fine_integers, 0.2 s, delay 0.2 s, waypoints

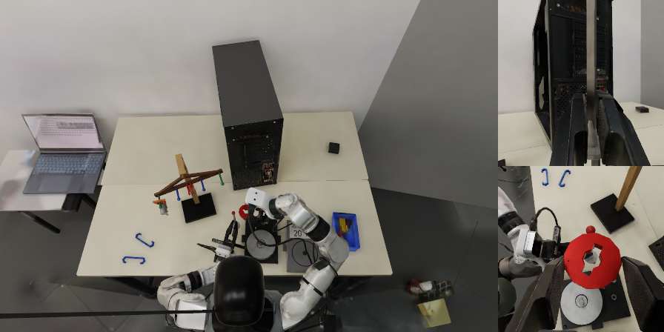R 281 -18 294, 18 72 -68, 97 -24 0, 46. L 292 37 162, 85 -27 45, -29 -96 -2, 7. Camera -83 -37 1147, 53 2 -85, -1 -100 -3
28136,-1766,29379,-19654,-15383,-8691,4619,29205,3701,16248,15122,-2463,24631,721

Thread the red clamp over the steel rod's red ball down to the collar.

28098,-1746,29383,-19668,-15353,-8655,81,29184,3678,16252,15133,-2447,24644,0
